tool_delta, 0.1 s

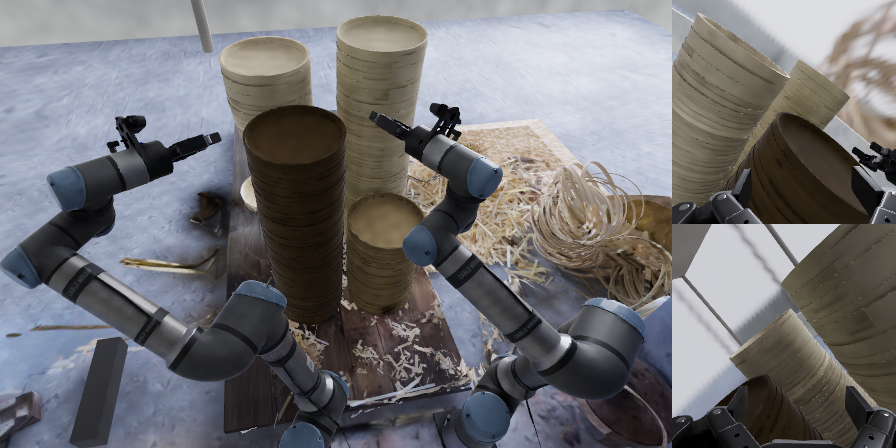R 112 521 823, -62 5 79, 64 61 46, 87. L -283 520 733, 68 15 71, 64 -60 -49, 88. Camera 1320, 0 74 67, 100 0 0

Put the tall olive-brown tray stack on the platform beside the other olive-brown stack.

R509507494500500500500 L500502491500500500500
